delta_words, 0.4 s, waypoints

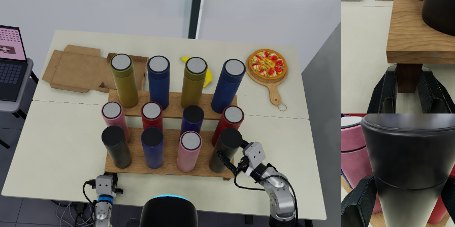R 184 782 290, -66 21 73, 75 3 67, 63. L -191 1003 274, 4 28 96, 100 0 -4, 20. Camera 1029, 2 89 45, 100 -2 0

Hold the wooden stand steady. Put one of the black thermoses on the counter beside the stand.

R right 1 up 8 away 1 tipaway 2 close 41 L tipaway 0 close 20
